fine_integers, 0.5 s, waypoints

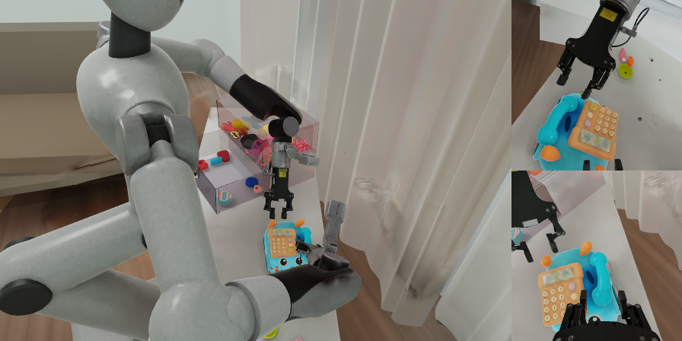R 353 -224 115, 34 74 -58, 79 -57 -25, 41. L 323 -93 130, -31 -56 -77, -94 4 35, 33. Camera -72 -763 902, 34 71 -62, 91 -42 1
35314,-22394,11516,-21632,-9419,-9084,4147,32299,-9251,13033,17948,-16790,2144,3347

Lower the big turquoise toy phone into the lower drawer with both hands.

35963,-20990,10373,-21596,-9403,-9100,4102,32199,-9101,12485,17949,-16792,2152,3354
